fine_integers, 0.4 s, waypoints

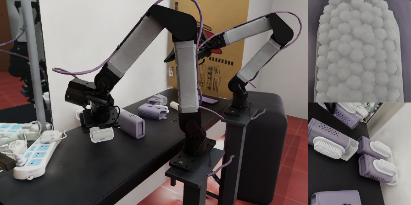R 243 -60 225, 40 85 -35, 82 -15 55, 89. L 323 305 66, 49 -38 -78, -58 -81 3, 72. Camera -272 868 447, 52 -79 -34, -83 -55 0
24283,-6041,22464,-15113,-18352,-15919,8942,32345,30477,6550,26402,-8262,9058,7174

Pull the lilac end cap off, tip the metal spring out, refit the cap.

24311,-6040,22490,-15114,-18363,-15944,8960,31904,31144,1950,27059,-8288,8541,5182
